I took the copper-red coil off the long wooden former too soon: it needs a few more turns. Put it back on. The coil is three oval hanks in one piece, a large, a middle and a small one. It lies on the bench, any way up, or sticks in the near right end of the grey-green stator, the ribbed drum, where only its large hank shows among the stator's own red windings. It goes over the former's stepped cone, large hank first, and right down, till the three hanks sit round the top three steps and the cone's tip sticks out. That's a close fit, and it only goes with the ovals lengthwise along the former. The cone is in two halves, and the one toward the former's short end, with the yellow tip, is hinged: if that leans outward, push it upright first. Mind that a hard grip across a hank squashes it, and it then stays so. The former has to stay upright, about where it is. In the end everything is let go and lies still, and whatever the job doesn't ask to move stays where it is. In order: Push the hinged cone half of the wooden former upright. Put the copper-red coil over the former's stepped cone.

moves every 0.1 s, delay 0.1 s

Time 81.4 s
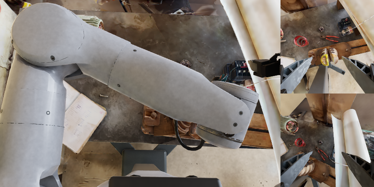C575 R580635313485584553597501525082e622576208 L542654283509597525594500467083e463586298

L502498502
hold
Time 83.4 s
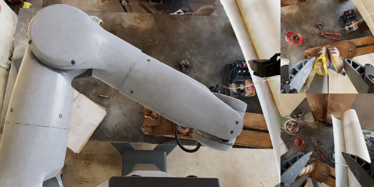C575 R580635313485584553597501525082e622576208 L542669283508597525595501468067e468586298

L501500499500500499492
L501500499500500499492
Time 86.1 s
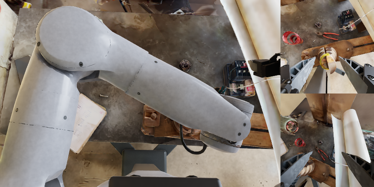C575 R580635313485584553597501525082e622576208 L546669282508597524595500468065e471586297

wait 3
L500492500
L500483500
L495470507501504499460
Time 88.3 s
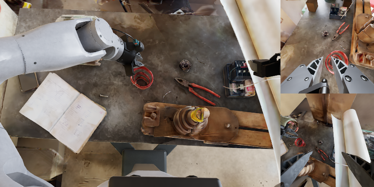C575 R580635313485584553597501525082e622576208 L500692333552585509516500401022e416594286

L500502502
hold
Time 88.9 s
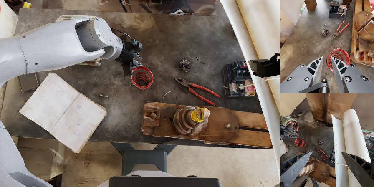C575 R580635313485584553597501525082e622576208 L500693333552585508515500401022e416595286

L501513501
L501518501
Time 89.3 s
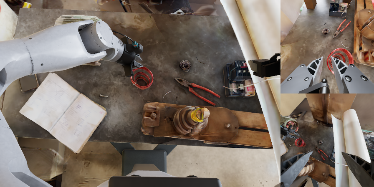C575 R580635313485584553597501525082e622576208 L501698334553585508514500401022e418598287

L499516500
L499516500
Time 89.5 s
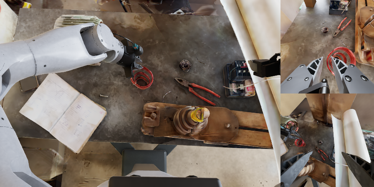C575 R580635313485584553597501525082e622576208 L501701334553585508514500401022e419600288

L499513499
L499511499
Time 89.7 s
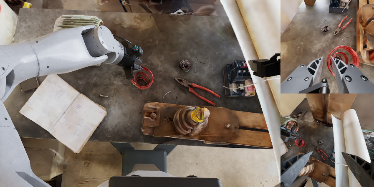C575 R580635313485584553597501525082e622576208 L500704334553585508515500401022e420601288

L500508500
L500506500
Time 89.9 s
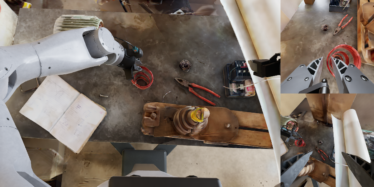C575 R580635313485584553597501525082e622576208 L500705334553585508515500401022e421602288

L499503500500500500479e499505498
L499502500500500500479e498505498
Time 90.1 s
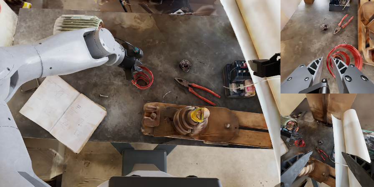C575 R580635313485584553597501525082e622576208 L501706334553585508514500401015e421603288

L499501500500499500492
hold
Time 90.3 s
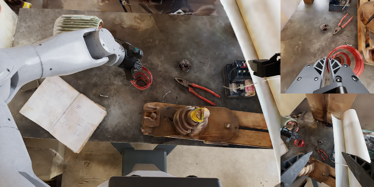C575 R580635313485584553597501525082e622576208 L501706333553585507514500401005e421604288

hold
hold
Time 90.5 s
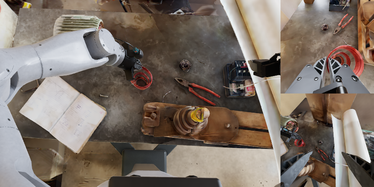C575 R580635313485584553597501525082e622576208 L501706334553585508514500401005e421604288

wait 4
L500494500
L500488500
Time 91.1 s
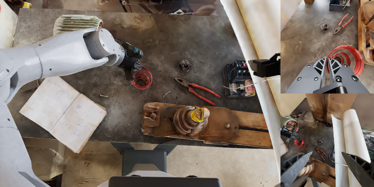C575 R580635313485584553597501525082e622576208 L500706333552585508515500401005e421604287

R493499501502497500487 L501473501
R486499502504494501487 L503460502
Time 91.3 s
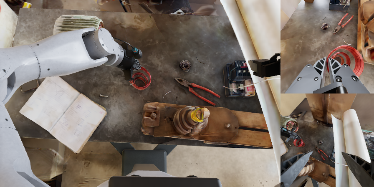C575 R580635313485583553597501525079e622576208 L499704333551586508515500401005e419602287

R470498504508487502493e499495500 L503450502498499490497
R459497507512481503500e500496503 L502447501495497481497
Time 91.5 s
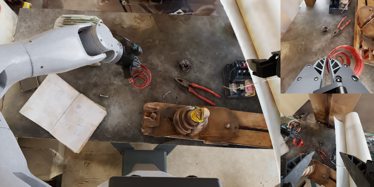C575 R576634314481580556595501532070e622575208 L500696332553584507515498401005e416599286

R453500504513478503500 L496454501494495477497e470504476
R451501503513478504500 L496458500493495475497e474511475
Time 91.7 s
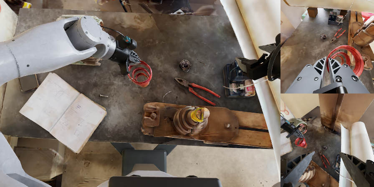C575 R567633316471574561589498546070e622575209 L499687332565576505517491402005e411598282

R449505501513478504500 L495462497492495474497
R449508499513478504500 L494462499492494474497
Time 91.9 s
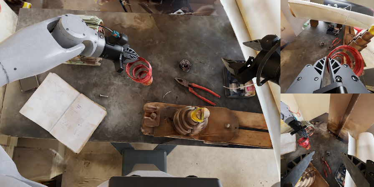C575 R557633317459566563581494559070e623576211 L499678331578563503518482403004e406600277

R448514494512477504500 L493462499492494474497
R449517493512477504500 L493463498492495474497
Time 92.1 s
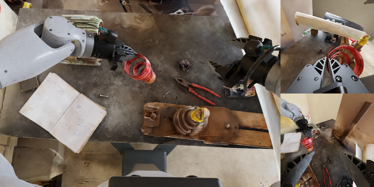C575 R547634317447558562570488571070e624579215 L498671330588547503518473405004e403602273

R451522491512478504500 L493463498492495474497
R452524489512478504500 L494463498493495475497
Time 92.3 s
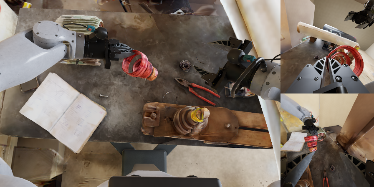C575 R536637316436551558557482580070e625583221 L496663330596529504515463408004e401604270

R458523489510481504500 L494469498494496478497e495515487
R464519491508484504500 L495473498495496481497e497515489
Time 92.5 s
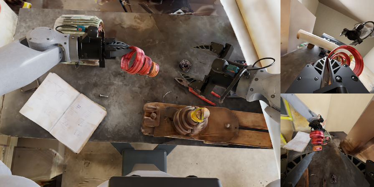C575 R527642314427544552545475586070e625589227 L495656329599512506511456411004e400606268

R475514494505489502500 L497481500497497487497
R484509496503493501500 L499487499498499492497
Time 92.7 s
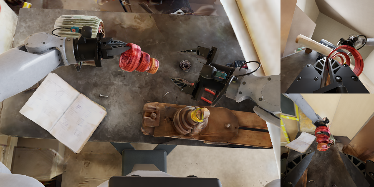C575 R521645312421540546536470588070e625594231 L494652329600501509508452413004e399609266

R493503498502497501500 L501490500500500495497
R498502500 L501494500
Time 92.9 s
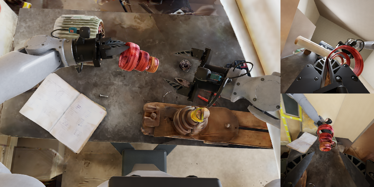C575 R518646312419538544533469589070e624596233 L493650328599497510507450414004e399609265

L501495501
L502495501
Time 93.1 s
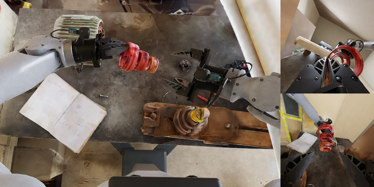C575 R518646312418538543533469589070e624597233 L493650328599497510507450414004e399610265

L502494501
L502494501
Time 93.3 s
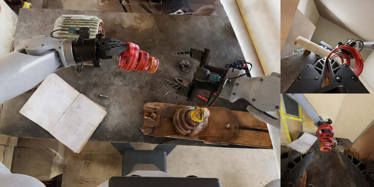C575 R518646312418538543533469589070e624597233 L493650328599496509506450414004e399610265

L501496501
L501497501
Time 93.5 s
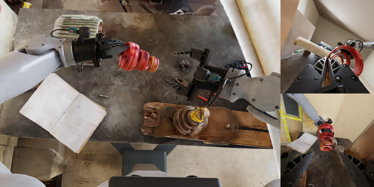C575 R518647312418538543533469589070e624597233 L494649328599496509506450413004e399610265

L500498501
hold
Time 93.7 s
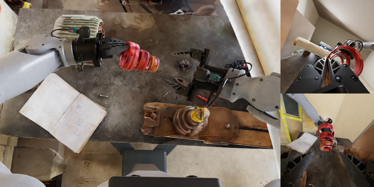C575 R518647312418538543533469589070e624597233 L494649329599495509506450413004e399610265

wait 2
R497502501
R493504502501500499500
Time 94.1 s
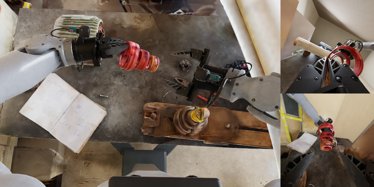C575 R518647312418538544533469589070e624597234 L494649329599495509506451413004e399610265

R486508504501499498500
R479510505501499498500
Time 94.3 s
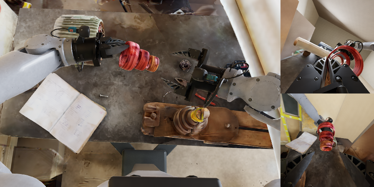C575 R516648313419539544533467589070e624599235 L494649329599495509506451413004e399610265

R477509508
R477508509
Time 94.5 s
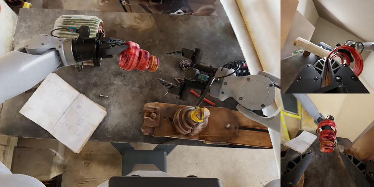C575 R512651314420540544532466589070e622603239 L494649329599495509506451413004e399610265

R481507509
R484505507
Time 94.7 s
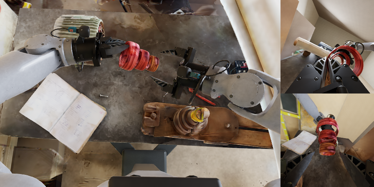C575 R508652316419540544532466589070e621606242 L494649329599495509506451413004e399610265

R489503505
R493501503
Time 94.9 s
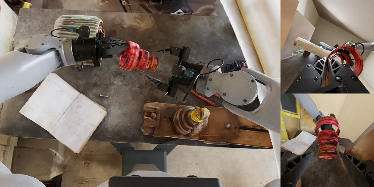C575 R506653317419539544532466589070e619609245 L494649329599495509506451413004e399610265

R497500502501500500495
R499500501501500500495
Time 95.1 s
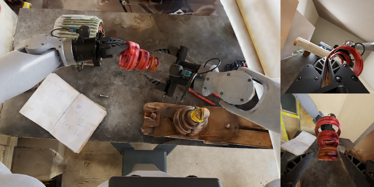C575 R504654317419539544532466589068e619610246 L494649329599495509506451413004e399610265

R500500500500500500492
R500500500500500500492
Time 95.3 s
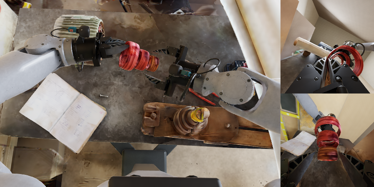C575 R504654318419539544532466588064e619610246 L494649329599495509506451413004e399610265

R500500500500500500492
R500500500500500500492
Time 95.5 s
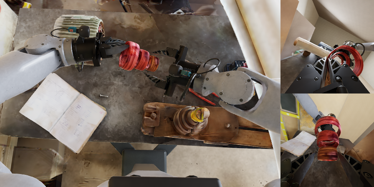C575 R504654318419539544532466589058e619610246 L494649329599495509506451413004e399610265

R500500500500500500492
R500500500500500500492
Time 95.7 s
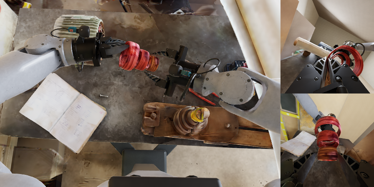C575 R504654318419539544532466589052e619610246 L494649329599495509506451413004e399610265

R500500500500500500492
R500500500500500500492
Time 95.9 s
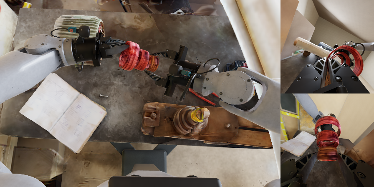C575 R504654318419539544532466588046e619610246 L494649329599495509506451413004e399610265

R500500500500500500492
R500500499500499500492
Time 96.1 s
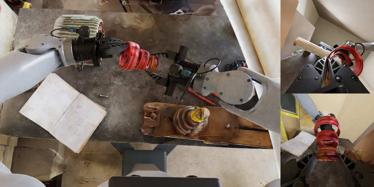C575 R504654318419539544532466588043e619610246 L494649329599495509505451413004e399610265

R500500499500499500495
R500500499500500500495
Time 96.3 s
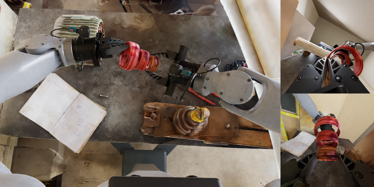C575 R504654318419539544532466588043e619610246 L494649329599495509505451413004e399610265

R500500499500500500506
hold
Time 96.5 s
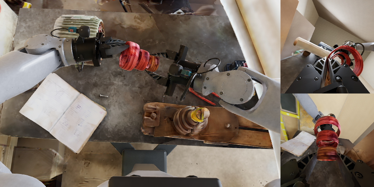C575 R504654318419539544532466588043e619610246 L494649329599495509505451413004e399610265

hold
hold
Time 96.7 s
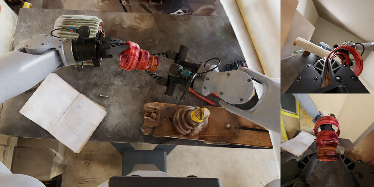C575 R505654318419539544532466588043e619610246 L494649329599495509505451413004e399610265

L500500500500499501518
L500500500500499501518
L500500499500500500512
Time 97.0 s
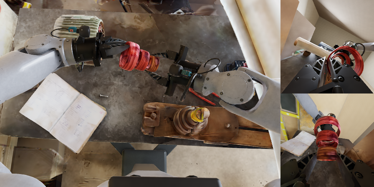C575 R505654317419539544531466589043e619610246 L494649329599496510506451413014e399609265

R500498502 L500502498
R500498502 L500502499
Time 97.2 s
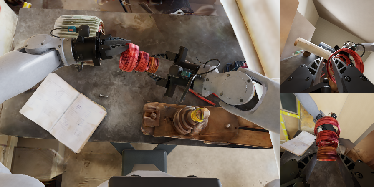C575 R504654317419539543531466589043e619610246 L494648329599495510506451413020e399609265

R500498502 L500502499
R500498502
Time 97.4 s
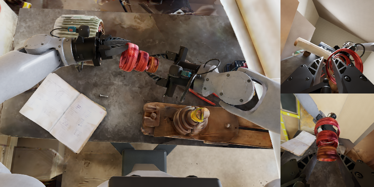C575 R505654317419539544531466589043e619610246 L494648329599495510506451413020e399609265

hold
hold
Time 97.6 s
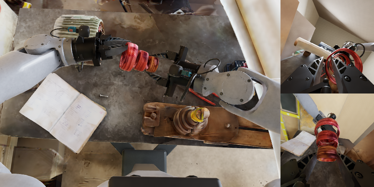C575 R505654317419539544531466589043e619610246 L494649329599495510506451413020e399609265

L496498501
L491496502
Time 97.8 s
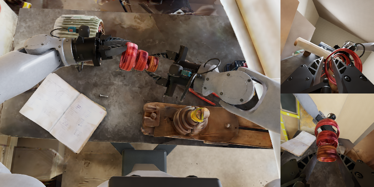C575 R504654317419539544531466589043e619610246 L493649329599495510506451413020e399609265

R506502499 L479490501500500500540
R513503498 L470485500500500500540
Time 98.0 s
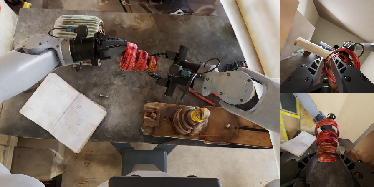C575 R505654317419539544531466588043e619610245 L491648328599495509506450413028e398609264

R515502500507495496500 L477488479501499500540
R514499504515489493500 L489493458501499500529
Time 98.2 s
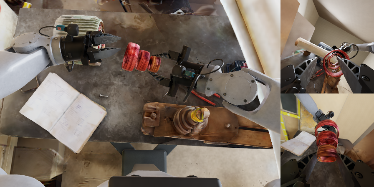C575 R507654317418538543529463588043e620608244 L486645327599495509506451413060e396606261

R510495509519487492500 L495498445499500500516
R508494511521487492500 L494498446499500500505
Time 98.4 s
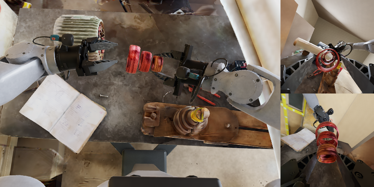C575 R509653318416537540519451585043e620607244 L484644317599495510506451413079e392603254

R506493510521486493500 L495499453
R505494510520486493500 L496499460e491490471
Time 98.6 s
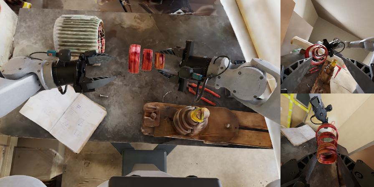C575 R510652320414536537507437577043e620607245 L483644307599495509506451413082e388600247

R505493511521487492500 L497499473
R505492511521487492500 L497499484
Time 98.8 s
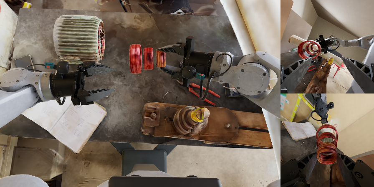C575 R511650321412535533495425567043e620607246 L483644299599495509506451413082e387598242

R505492511521486493500 L499499494
R505492511521486493500
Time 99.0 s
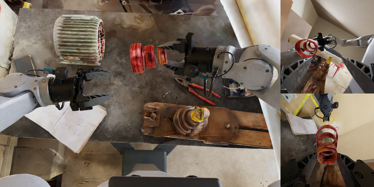C575 R512649323411535529484416553043e619607248 L482643297599495510506450413082e386597240

R505492511521487493500
R505491511521486493500
